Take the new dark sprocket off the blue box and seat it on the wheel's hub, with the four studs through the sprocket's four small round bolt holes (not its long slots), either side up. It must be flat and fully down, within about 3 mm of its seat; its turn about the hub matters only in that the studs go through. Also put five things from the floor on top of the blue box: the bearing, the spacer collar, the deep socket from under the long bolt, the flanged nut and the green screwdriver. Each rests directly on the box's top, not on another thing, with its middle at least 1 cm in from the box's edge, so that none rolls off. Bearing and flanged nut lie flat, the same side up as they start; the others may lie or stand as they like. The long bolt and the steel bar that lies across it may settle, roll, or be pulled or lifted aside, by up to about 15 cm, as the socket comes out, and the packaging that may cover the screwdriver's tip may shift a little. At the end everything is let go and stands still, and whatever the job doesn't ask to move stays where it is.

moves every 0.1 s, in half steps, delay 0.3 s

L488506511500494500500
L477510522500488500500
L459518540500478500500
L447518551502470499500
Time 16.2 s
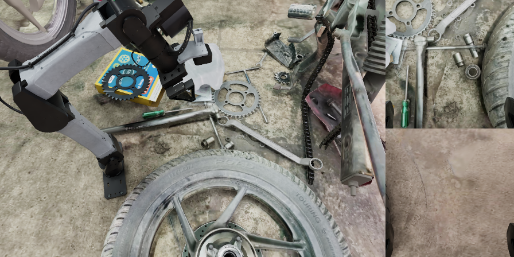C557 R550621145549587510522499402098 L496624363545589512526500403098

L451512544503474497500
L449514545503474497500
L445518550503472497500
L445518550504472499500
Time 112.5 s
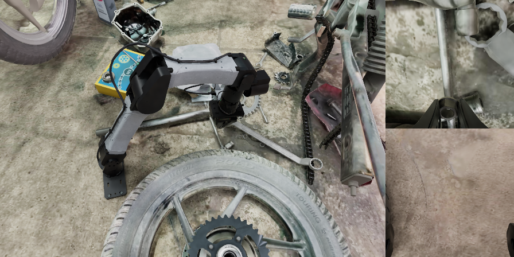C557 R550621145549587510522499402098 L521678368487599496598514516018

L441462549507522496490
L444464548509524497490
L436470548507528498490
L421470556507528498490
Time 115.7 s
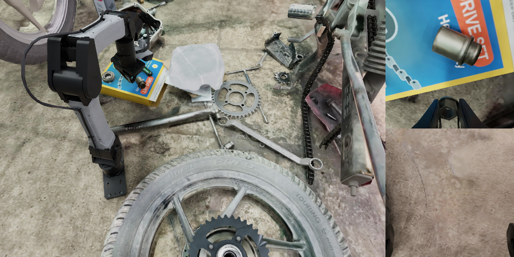C557 R550621145549587510522499402098 L439670413488599508579515441018

L455524531501522502490
L478530518501516502490
L491534508500512500490
L492536498498506499490
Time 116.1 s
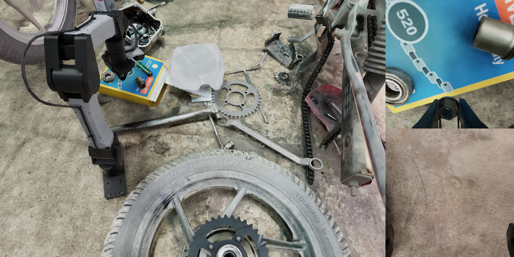C557 R550621145549587510522499402098 L430672418487599511572517433018

L492530498
L492518498
L493514502
L494516505
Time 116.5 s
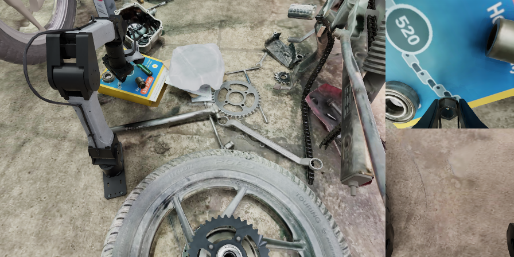C557 R550621145549587510522499402098 L429678420487598513569518430018

L494520505
L493520502
L493518504
L493512502
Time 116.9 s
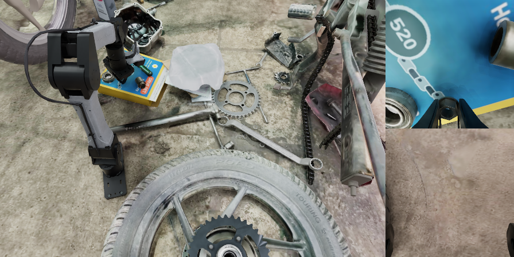C557 R550621145549587510522499402098 L429680421487598513568518429018

L494508500
L494504500
L494504500
L494504500
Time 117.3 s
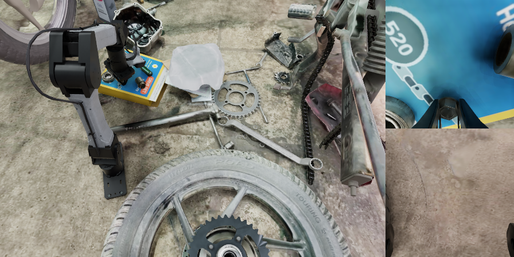C557 R550621145549587510522499402098 L429683421487598512568518429018

L494504500
L494502500
L494502500
L496502501
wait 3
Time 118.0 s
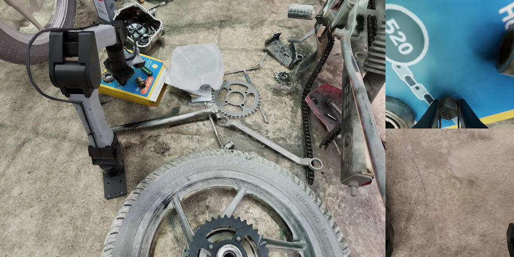C557 R550621145549587510522499402098 L428683421487598512568518429018

hold
hold
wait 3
L500500500500502500524
L500500500500500500524
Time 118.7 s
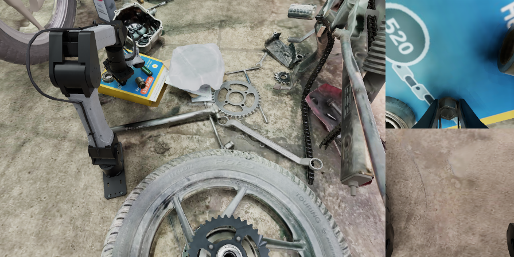C557 R550621145549587510522499402098 L428683421487598512568518429018

L500500500500500500519
hold
hold
hold
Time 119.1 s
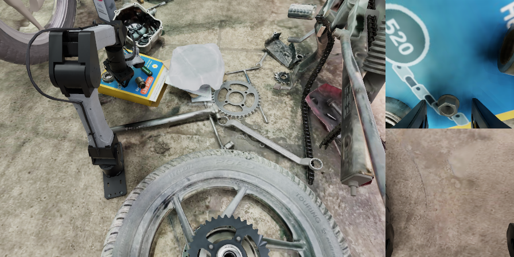C557 R550621145549587510522499402098 L428683421488598512568518429040

L501472502
L503446505
L526414495499502498500
L548396491
L568414481506502495500
L583434475510502495500
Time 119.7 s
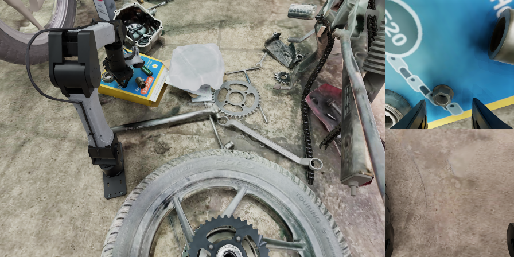C557 R550621145549587510522499402098 L428682419488599509568515428041

L584450469509498492500
L559462478508496494500
L557468471506496493500
L563472463502496494500
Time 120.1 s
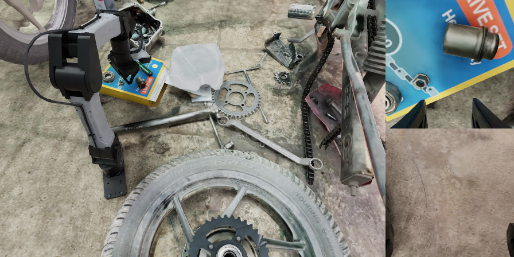C557 R550621145549587510522499402098 L438672415489599506565511425041

L578474448500498494500
L558478461502496494500
L556480460502494494500
L560480453499496496500
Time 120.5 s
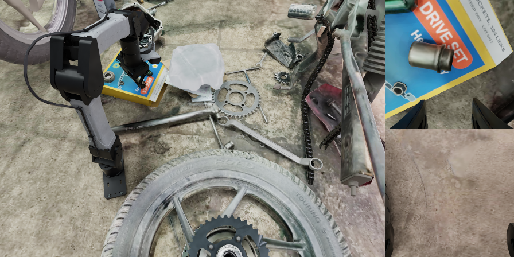C557 R550621145549587510522499402098 L448669411491599505565510424041

L575480443498498493500
L554480458500496494500
L552482459500494494500
L558482453499496496500
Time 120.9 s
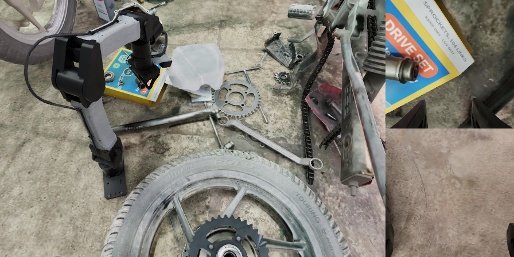C557 R550621145549587510522499402098 L458669405493600504564507423041

L575482445498498493500
L554482458500496494500
L553482462500494494500
L561482458500494494500
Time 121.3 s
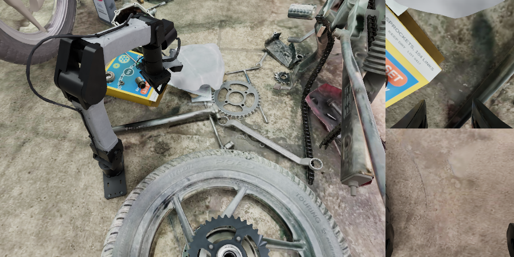C557 R550621145549587510522499402098 L468669399495600501563504422041

L576482449498498493500
L556482465498496493500
L560484468498494493500
L567486464498496493500
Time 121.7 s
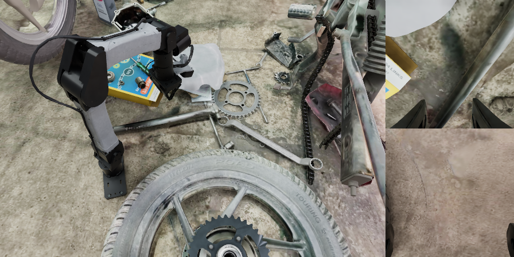C557 R550621145549587510522499402098 L475669393497600500563502422041

L583488454498498493500
L562486468497496495500
L562486468498496493500
L567486464498496493500
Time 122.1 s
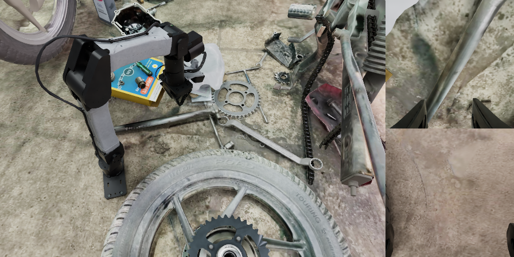C557 R550621145549587510522499402098 L486669385499600497561498421041

L581488453496498493500
L560488466497498495500
L560490466498496493500
L568488462498496493500
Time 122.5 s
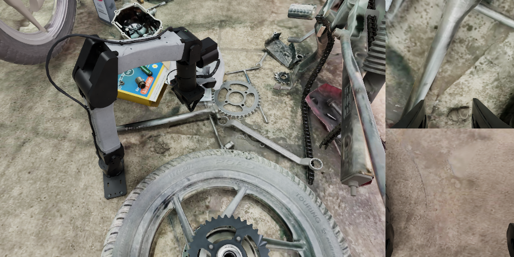C557 R550621145549587510522499402098 L496669380501600495561495421041

L583490452497498491500
L565490465498498493500
L565490465498498493500
L573488463498498491500
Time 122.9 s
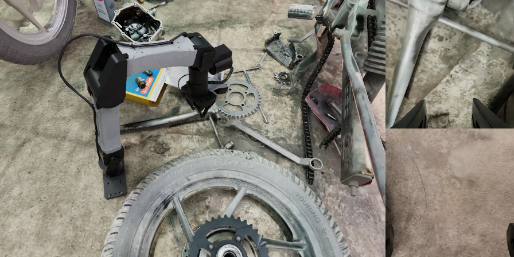C557 R550621145549587510522499402098 L505670373502600492560492420041

L585490452497500491500
L563490463496498493500
L560494466496496493500
L560494468498496491500
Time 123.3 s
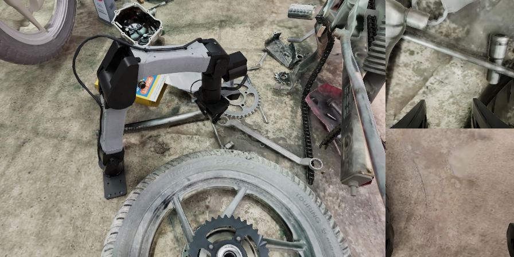C557 R550621145549587510522499402098 L515671368504599490559489420041

L565496463498500491500
L557496463498500493500
L543494473498498493500
L532498483500498494500
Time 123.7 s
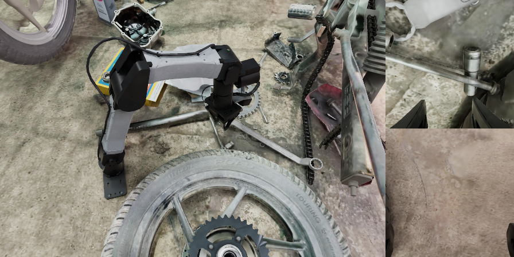C557 R550621145549587510522499402098 L523673363506599487558486420041

L527502487500498494500
L522506488
L519508487
L513512483
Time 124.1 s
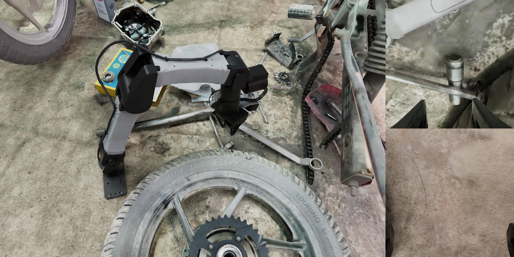C557 R550621145549587510522499402098 L528674360507599486558484420041

L510516482
L506518481
L503516484
L502512486
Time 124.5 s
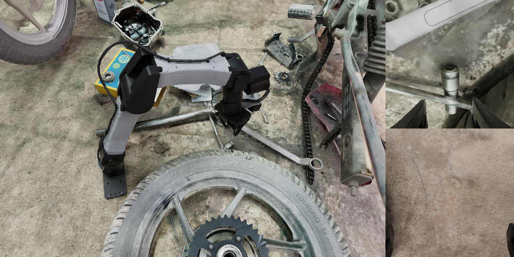C557 R550621145549587510522499402098 L531676360510599486558483420041

L502506486
L500504485
L500504485
L500504485
